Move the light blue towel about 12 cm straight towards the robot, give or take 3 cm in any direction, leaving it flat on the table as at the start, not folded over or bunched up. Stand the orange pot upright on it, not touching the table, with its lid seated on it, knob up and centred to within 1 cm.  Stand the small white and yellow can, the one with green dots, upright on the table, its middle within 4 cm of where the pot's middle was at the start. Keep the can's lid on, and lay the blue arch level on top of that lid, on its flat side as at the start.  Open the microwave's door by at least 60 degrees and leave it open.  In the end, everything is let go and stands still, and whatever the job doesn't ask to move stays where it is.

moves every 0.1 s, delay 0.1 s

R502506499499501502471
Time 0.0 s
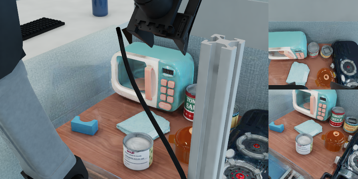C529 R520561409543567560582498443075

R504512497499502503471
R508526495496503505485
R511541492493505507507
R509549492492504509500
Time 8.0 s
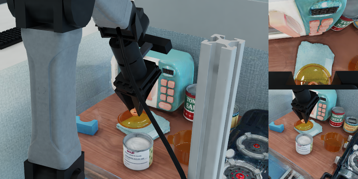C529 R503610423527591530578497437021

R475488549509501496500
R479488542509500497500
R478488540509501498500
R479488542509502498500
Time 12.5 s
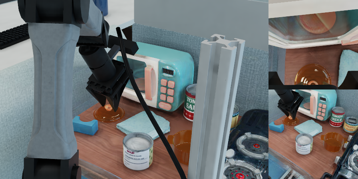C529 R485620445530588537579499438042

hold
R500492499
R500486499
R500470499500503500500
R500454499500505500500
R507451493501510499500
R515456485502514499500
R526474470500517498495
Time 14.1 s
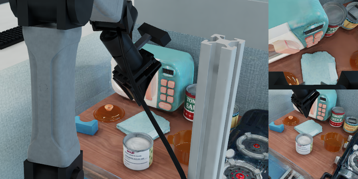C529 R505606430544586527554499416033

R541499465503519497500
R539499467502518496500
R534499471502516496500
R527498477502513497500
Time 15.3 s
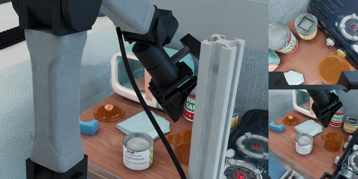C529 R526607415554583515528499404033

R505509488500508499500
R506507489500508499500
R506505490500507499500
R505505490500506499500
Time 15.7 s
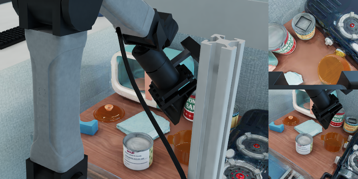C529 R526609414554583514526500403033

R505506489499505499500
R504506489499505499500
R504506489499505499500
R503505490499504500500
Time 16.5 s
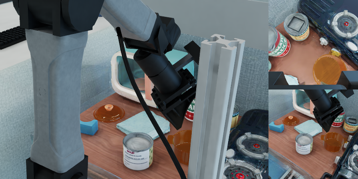C529 R527610412556582511521499402033

hold
R500498501
R500498501
R502498503
R504498506
R509500509
R514502511
R518508510500501500500
R519513508500501500500
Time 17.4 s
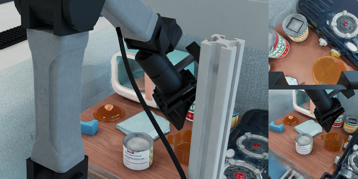C529 R529611412556582510519499402033

R516518505
R513520504500500500500
R509521505
R504524503
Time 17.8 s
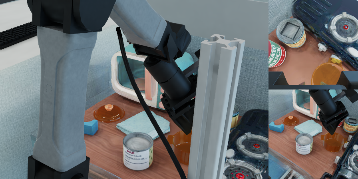C529 R534614412557581509516501401033

R500522500498498502500
R499519499497498502500
R499514499497498502500
R499512499498498502500
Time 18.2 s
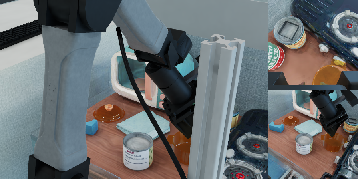C529 R535617413558581510515501401033

R499512498497498502492
R498512498497498502492
R498512497496498502483
R498510497497498502486
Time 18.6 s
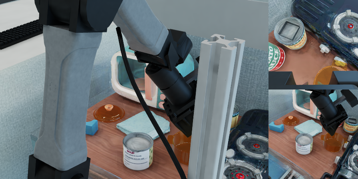C529 R535618413558581510515501401020

R498506498498498502487
R498503499499499501496
R498503499
R498503499
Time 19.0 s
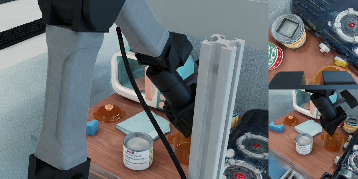C529 R535620413557581509517500401003

R498496500
R498488500
R498476500499495502497
R498463500499491502498
R495456503500484501498
R494449509503479500498
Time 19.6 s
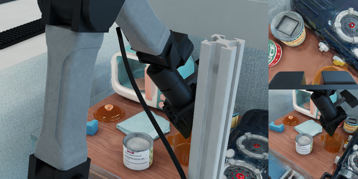C529 R534618411555583509521496402003

R486456519504474499498
R478466524504472499498
R470475528504471499498
R464480531504469499498
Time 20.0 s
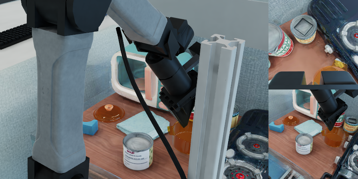C529 R531611413551584520541496409002

R460482532505469499498
R461483531505469499498
R463483531506470499498
R464482532506470499498
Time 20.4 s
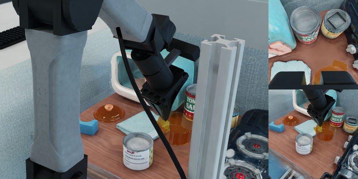C529 R520611420542585532566496425002

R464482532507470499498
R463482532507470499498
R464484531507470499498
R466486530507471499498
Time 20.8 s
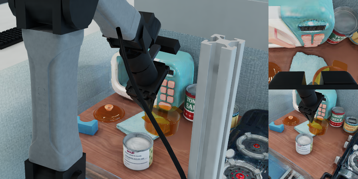C529 R510611426530585543584498446002

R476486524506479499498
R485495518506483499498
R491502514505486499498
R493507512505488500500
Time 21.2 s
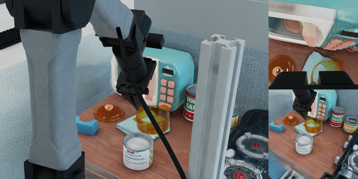C529 R505611431520584550593499464000

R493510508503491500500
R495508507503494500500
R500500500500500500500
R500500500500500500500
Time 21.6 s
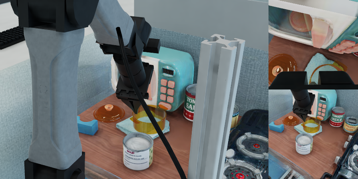C529 R504615432517584552596499471000

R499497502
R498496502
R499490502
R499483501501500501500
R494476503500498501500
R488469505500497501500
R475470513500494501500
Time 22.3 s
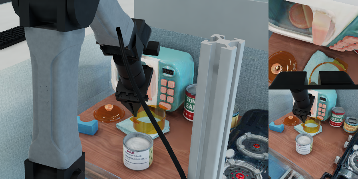C529 R503616430516585550596499471000

R467474518501492501500
R461479520501491501500
R472483514501494501500
R479487511500497501540
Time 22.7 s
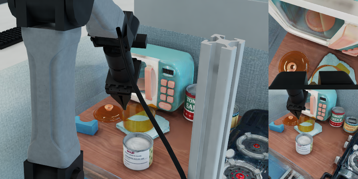C529 R495613434511586550598499480000

R481489510499498501540
R479491511499498501539
R479491511499498501517
R483490509
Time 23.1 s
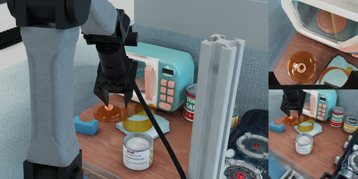C529 R490613436508587549599500484047

R486490509500500501500
R486489509
R486490509500500500500
R486490509500499500500
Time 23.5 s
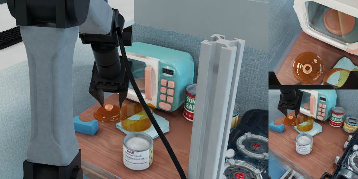C529 R487613437506587548599500486046

R489490508
R492490506
R494489505
R495489506
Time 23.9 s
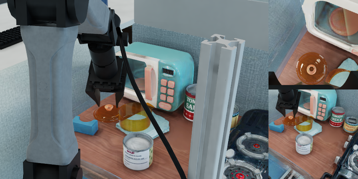C529 R485614438505588548599501488046

R495489506
R495489506
R496490506
R499493503
R501496500
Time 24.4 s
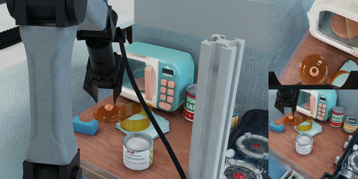C529 R483611439505587549599501488046

R502498498
R501498499
R501498501
R500498501
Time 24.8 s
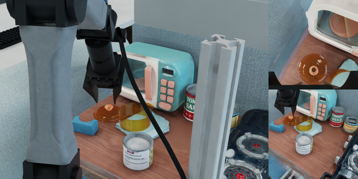C529 R484611439506588547599500487046

R500498501
R500498501
R500498501
R500498501
R500498501
R500498501
R500498501
R500498501
R500498501
R500498501
R500498501
R500498501
R500498501
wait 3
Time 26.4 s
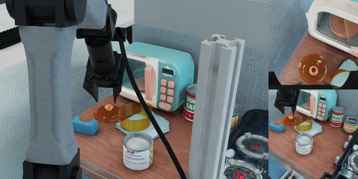C529 R484611439506588548599500487046

hold
R500500505
R501500509
R502504514
R503509519
R503521516
R503532512496500501500
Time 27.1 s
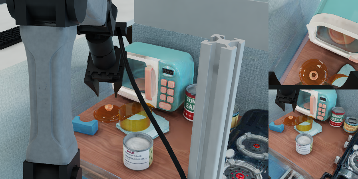C529 R484609443507586551599500487046

R502535506496500501500
R502531504
R502523504
R502521502
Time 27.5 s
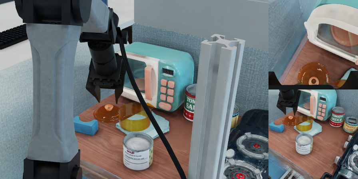C529 R485615445506587550599500487046

R501522498497500501500
R501523495495500501500
R501523493495500501495
R501522493495500501495
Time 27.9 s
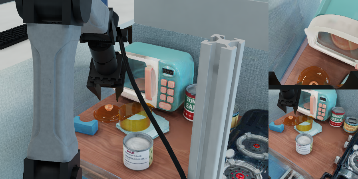C529 R485614447507585552599500487045

R501522493495500501490
R501522492494500501490
R500520491494500501490
R500513493496500501490
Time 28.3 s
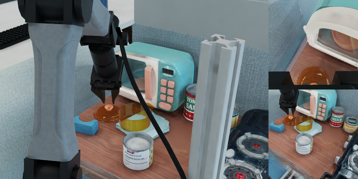C529 R485618447506586550599500487027

R500505495498500500490
R500501498499500500490
R499501498499500500495
R500501498499500500495
